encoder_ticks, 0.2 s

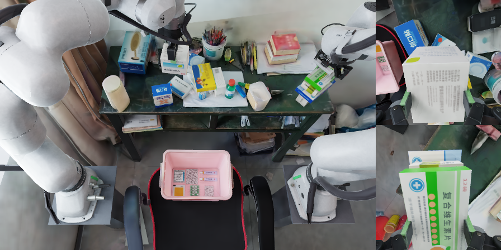R joints -6 -11 -5 -148 -1 136 -138, 424 -554 169, -1 0 -100, 77 64 0, 75. L joints -41 10 0 -107 0 117 -120, 460 80 259, 0 0 -100, 99 -15 0, 76. Camera -264 27 1083, 44 0 -90, 0 -100 -1
1980,1920,1992,368,2035,3596,483,75,1586,2165,2045,835,2047,3377,681,76

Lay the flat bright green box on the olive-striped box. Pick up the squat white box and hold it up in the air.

1980,1925,1992,366,2035,3602,482,35,1571,2197,2039,888,2055,3351,647,36
